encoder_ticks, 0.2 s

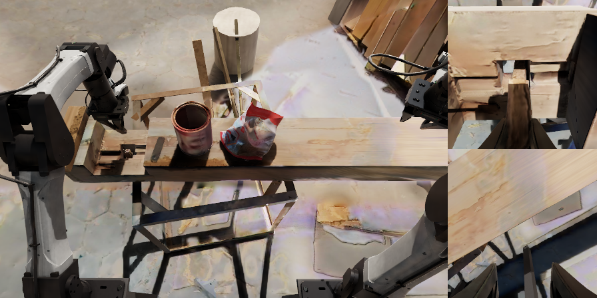R joints -23 106 107 -80 1 6, 351 -454 211, 16 -10 -98, -50 -87 0, 41. L joints -1 141 124 -79 1 -1, 453 294 44, -10 -1 -100, 1 -100 1, 17. Camera -10 -30 703, 50 1 -87, 0 -100 -1
1782,3256,3260,1142,2062,2122,41,2042,3654,3458,1154,2056,2037,17

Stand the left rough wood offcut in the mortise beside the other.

1782,3256,3260,1142,2062,2122,42,2048,3701,3508,1082,2073,2052,0
